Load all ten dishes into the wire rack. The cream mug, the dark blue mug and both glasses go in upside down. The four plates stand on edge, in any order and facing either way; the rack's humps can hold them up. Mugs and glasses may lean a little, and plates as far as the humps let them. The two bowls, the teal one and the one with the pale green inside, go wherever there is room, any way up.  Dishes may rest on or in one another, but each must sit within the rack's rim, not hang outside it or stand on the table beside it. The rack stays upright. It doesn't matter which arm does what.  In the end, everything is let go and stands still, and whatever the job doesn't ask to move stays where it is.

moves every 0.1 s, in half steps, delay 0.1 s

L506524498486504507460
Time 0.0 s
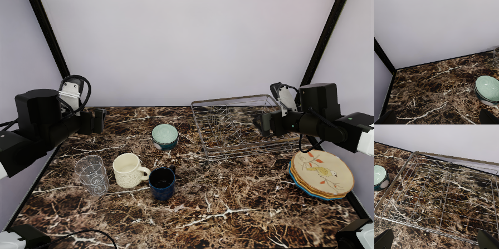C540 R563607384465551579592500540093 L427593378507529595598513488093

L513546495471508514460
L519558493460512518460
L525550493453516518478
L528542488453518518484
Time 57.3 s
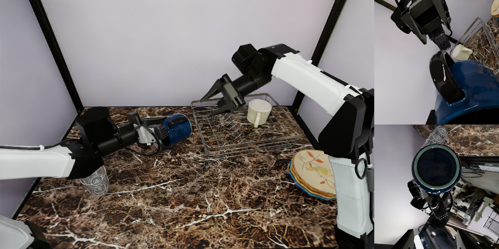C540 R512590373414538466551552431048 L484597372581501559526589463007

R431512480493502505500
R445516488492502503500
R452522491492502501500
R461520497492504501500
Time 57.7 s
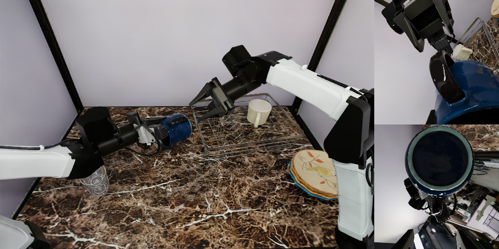C540 R503590368414535464550552431048 L484597372580501559526589463007

R468518499494504500500
R469518496496504499500
R469514496
R471514497
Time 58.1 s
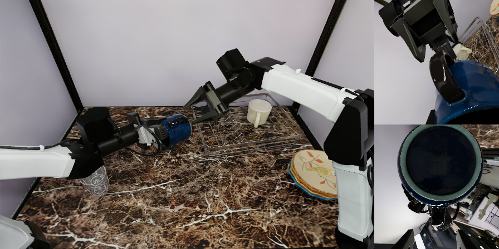C540 R499592366414534463550551430048 L484598372580502559526589462007

R474516499 L500496500
R478518499499504496500 L500496500
R480520498 L500496500
R482520498 L500496500
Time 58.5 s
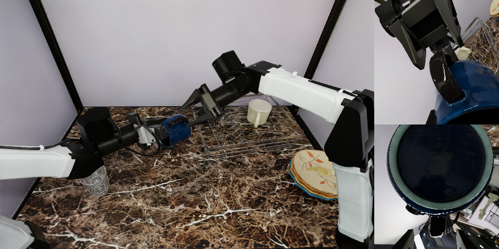C540 R496592364414533462550551430048 L484598372580502559526589462007

R483522500497504497500 L500496500
R486520503499504496494 L502496499
R489514506499504496494 L502496499
R493514509499504496495 L500496500
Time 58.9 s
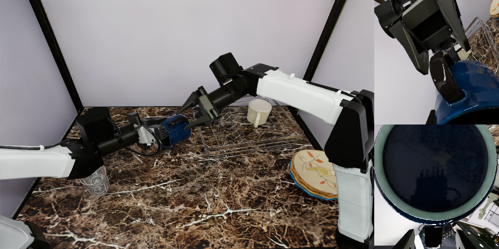C540 R495593363414533461551550430044 L484598372580502559526589462007

R493514509
R493514509 L500496500
R493514509 L502496499
R494512508499504496493 L500496500
R494512506499502498493 L499496503
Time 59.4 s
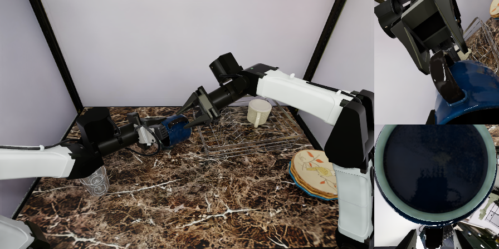C540 R495594363414534462551549429040 L484598372580502559526589462007

R496512506 L500496500
R497510503
R497510503
R498510501 L499496503
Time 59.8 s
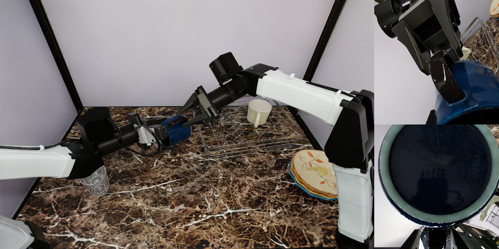C540 R494594364414534463550550429035 L484598372580502559526589462007

R498510501499500498465 L499496503
R498510501499500498465
R498510501497500499482
R498510501500500500488
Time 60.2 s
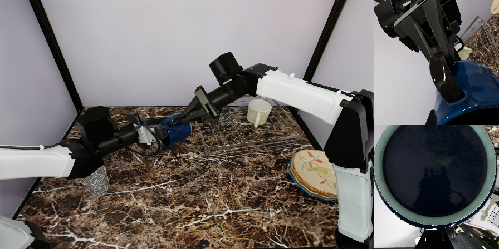C540 R494594364414534463550549428013 L484598372580501560526589463007

R498510501500500500488
R498510501500500500488
R498508501
R500506500
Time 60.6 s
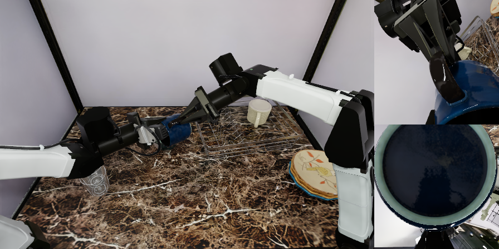C540 R494594364413533463550549428013 L484598372580502560526589462007

R500506500 L502496499
R500506500 L502496499
R500504500 L502496499
R500504500 L500496500
R500504500 L500496500
R500504500 L500496500
R500504500 L501496497
R500504500 L501496497
R500504500 L500496500
R500504500 L500496500501502497526
R500504500 L500496500501502497526
L501496497502502499522
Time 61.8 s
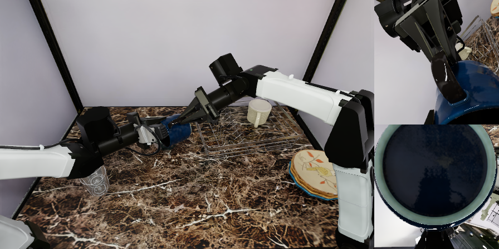C540 R494595364413533463550549428013 L484597373580501560527589462020

R500496500 L503508497
R500496500 L503508497
R500496500 L503508497
R507496502500498500490 L490512484499504504500
R514498504 L475518471496506508500
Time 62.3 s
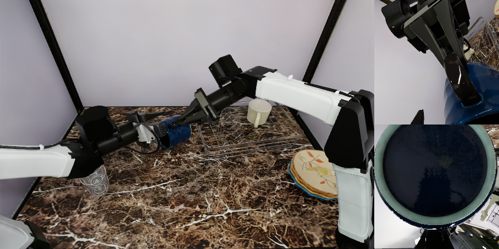C540 R494595364414534463550549428013 L484597373580500560528588463031

R524508521514502497490 L450524460489502506500
R536516542525506493490 L425532450483496506500
R539520550525510491490 L427536462483492506500
R563526565531516485490 L426550490472482504500
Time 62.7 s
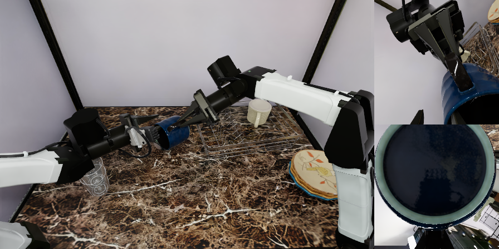C540 R494596363415536462552555434013 L479594367581499558528588462032

R579526568538516482490 L431580514458476506500
R593504552549508487490 L433638534436470516500
R569482527540500494490 L450656532436474522500
R545460508529496503490 L467652520445482524500
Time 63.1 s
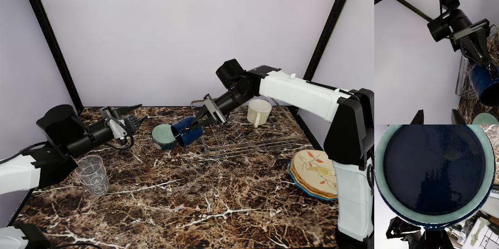C540 R503607372418551475554555436013 L470585366577491563539585464032

R552438503535494505490 L461650522442478522500
R540428501531494510490 L464642519448480522500
R535424498527496512490 L465638516451480524500
R555426506534496507490 L457638517446478521500
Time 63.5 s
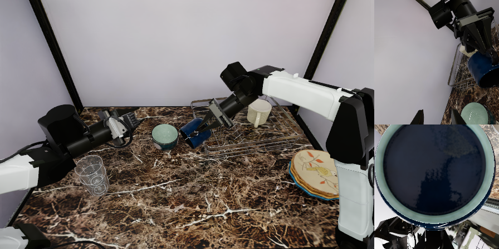C540 R510612375424561480560556443013 L467591369574499567541580456032

R577434513542496500490 L445644524437472520500
R569434510537496502490 L448638520441474521500
R556434508531496504490 L457630515448478520500
R559436511537494502490 L453626512447478519500
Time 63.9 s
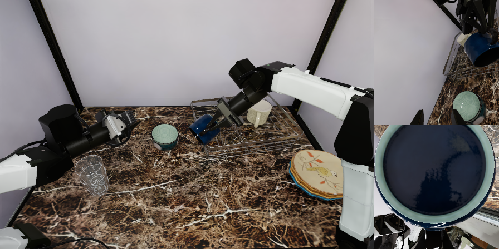C540 R518612377428568486564558450013 L463596372569508572544574449032

R570444513543492496490 L442626516442472516500
R570442513539494497490 L442620516445472517500
R583442524544494493490 L439618513440472517500
R586446527547492490490 L436614512440472515500
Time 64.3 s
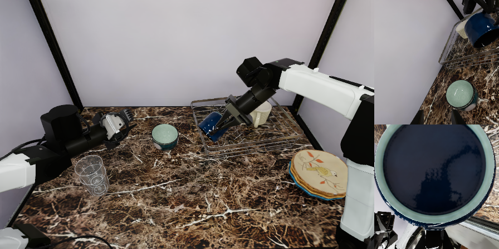C540 R526613379434574493570558459013 L459601374564517575549567444032

R574448523542490494490 L439612509442474516500
R579454525543490489490 L438616505440472515500
R583456530544488487490 L437622503435472514500
R573454527543490489490 L439620502440474515500
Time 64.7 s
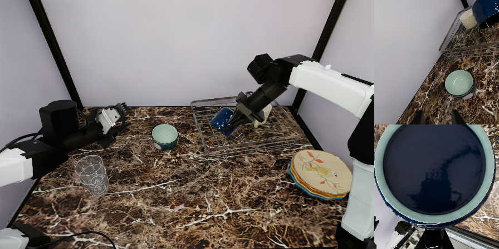C540 R537614384442581501577556470013 L453603377557525578555558440032

R579454532544488487490 L436624504438472516500
R585454536545488484490 L434628500435472514500
R576452535544488487490 L439624496437472514500
R582456539543488485490 L436614493441472512500
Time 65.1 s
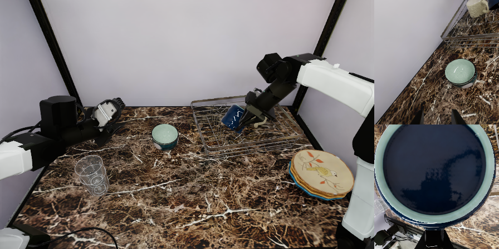C540 R546616388450586508584550480013 L447606380551534579561550439032

R584456540545486482490 L437608488445472513500
R574454542543486483490 L438602488450474513500
R580454546544486480490 L450600484454480514500
R581454550546486480490 L463598479458486515500
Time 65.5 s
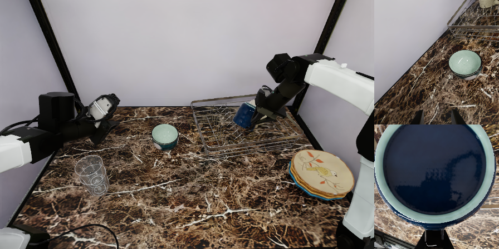C540 R558619392461591515591541490013 L441608383544542579568542440032

R577454549544486480490 L470596475463490515500
R582454554544486480490 L472592476465492514500
R584452559545484478490 L472590476465492514500
R578452560546484480490 L472590476465492516500
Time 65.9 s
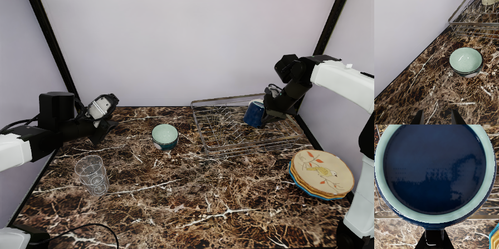C540 R571622398473594522596527501013 L440610383542545579570540440032

R583456560545484476490 L476584474467492514500
R578458560543484477490 L483572474472494512500
R573454557543486477490 L487556475478498510500
R558450552539490484490 L490546478483500506500
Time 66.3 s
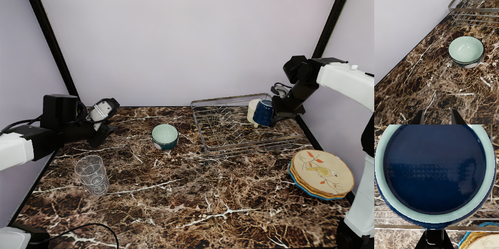C540 R581624402482595527598516510013 L438615383538551577570538440032

R547456545534492488490 L494536483487500505500
R539456539530496494490 L498522488492500503500
R536458536528498496490 L501506496
R533458533527500497490
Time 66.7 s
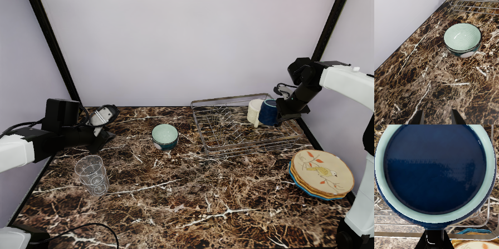C540 R588627405489594531598506517013 L436620380536558573570535438032

R530458532525502500490 L504496501
R526456531525502500490 L504496501
R526454533526502501490 L504496501
R526456531526502501490 L503496501
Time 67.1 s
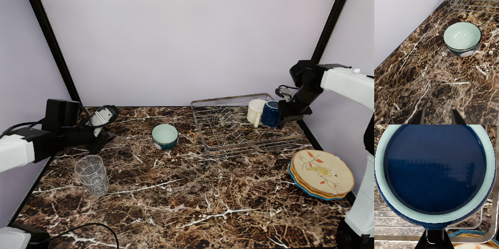C540 R591629406492595532598502519013 L436621380536559573570535437032

R526456531524504502490 L501494504
R521452531524504502490 L501494504
R515448531525504504490 L503494503
R511446530525504504490 L503494503
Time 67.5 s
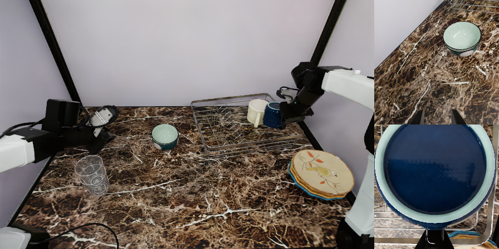C540 R593630406493595532598501519013 L436621380536559572570535437032

R511446530525504504490 L501494504
R510446528523504505490 L499494503
R510446528523504505490 L501496502
R509448525523504505490 L503496501
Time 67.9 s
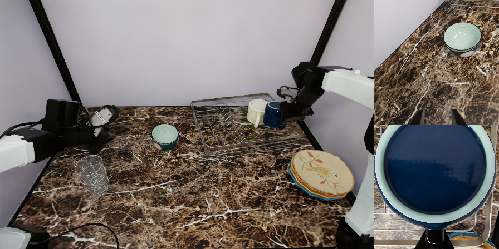C540 R594630407493594533598500519013 L436621380536559573570535438032

R505452521519502506490
R501458515516502503490
R496476508510500503490
R493492505
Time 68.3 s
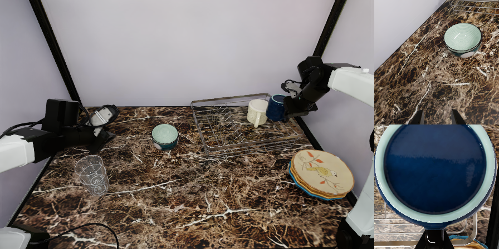C540 R595624409493591541599499517013 L436620380536558573570535438032

R495502504
R494504502
R496504501
R496504501
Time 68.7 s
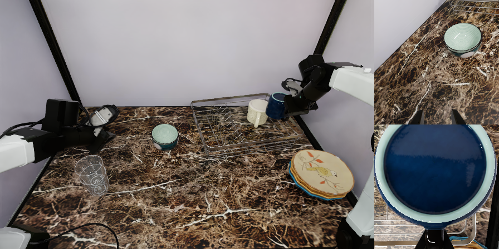C540 R595623409493590543598500517013 L436620380536558573570535438032

R498504501
R498504501
R498504501
R498504501
R498504501
R501504502
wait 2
R500504500
R500506500
R500506500
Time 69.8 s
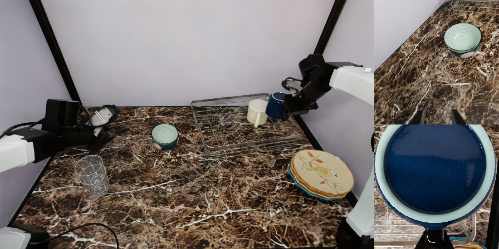C540 R595623410492590543598500518013 L436620380536558573570535438032

R503510508504498501490
R506514517511494502490
R506542517511496502490
R508572512507496502490
R511592500
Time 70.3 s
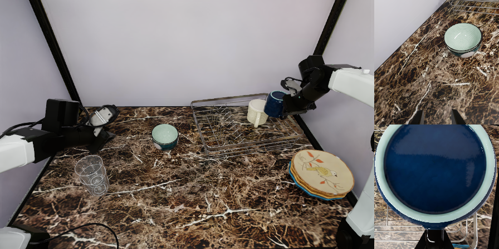C540 R594625412491588546598501519013 L436620380536558573570535438032

R510590499500498500490
R508566504
R508560504502500499490
R506556500500500500490
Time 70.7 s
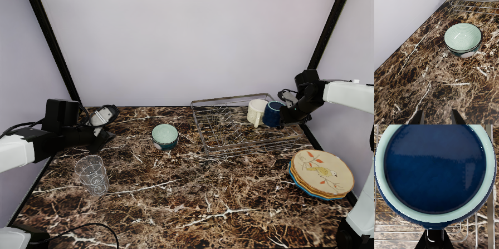C540 R595636411490589545598501519013 L436620380536558573570535438032

R507548495
R508550493
R507550491
R507540491
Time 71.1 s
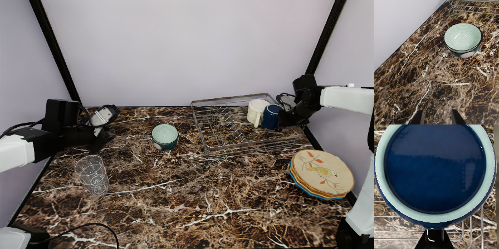C540 R595641412490589545598501519013 L436620380536558573570535438032

R507540491
R507540491
R507538489
R508542487
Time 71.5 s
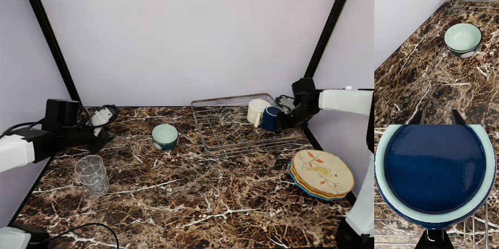C540 R595644412490588546598501519013 L436620380536558573570535438032

R507542483493500498490
R509542482493500498490
R509540482493500498490
R509534482
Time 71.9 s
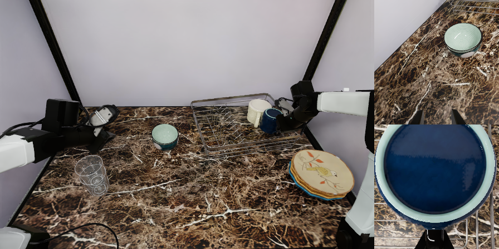C540 R595646412490589545598501519013 L436620380536558573570535438032

R509530482
R507526485
R507526485
R507526485
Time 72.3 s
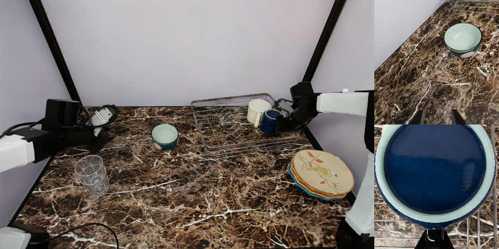C540 R595647412490589545598501519013 L436620380536558573570535438032

R509526484
R507522485
R507514491
R505506496
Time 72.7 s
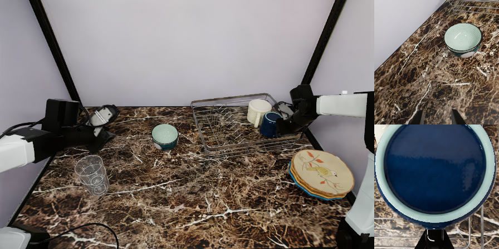C540 R595650411490589544598501519013 L436620380536558573570535438032

R504506494
R502506493
R502504493
R502504493
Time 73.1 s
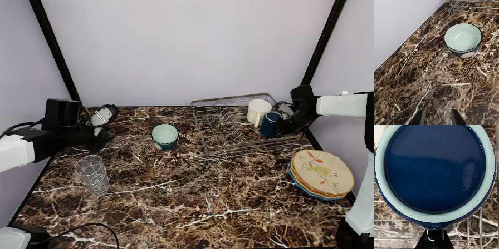C540 R596650411490589545598501519013 L436620380536558573570535438032

R502504493
R502504493
R502504493
R502504493
R502504493
R502504493
R502504493
R500504494
R500504494
R500504494
R500504494
R500504494
R500504494498500501518
R500504494498500501518
R500504494498500501516
R498504494
R498504494
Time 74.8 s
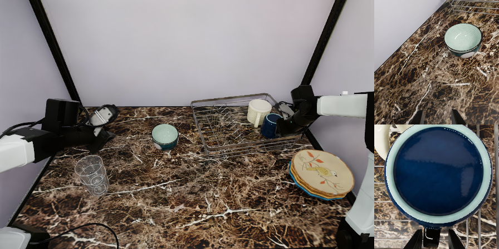C540 R596650411491589545598501519030 L436620380536558573570535438032

R498504494
R498504494
R498504494
R498504494
R498504494
R498504494
R498504494
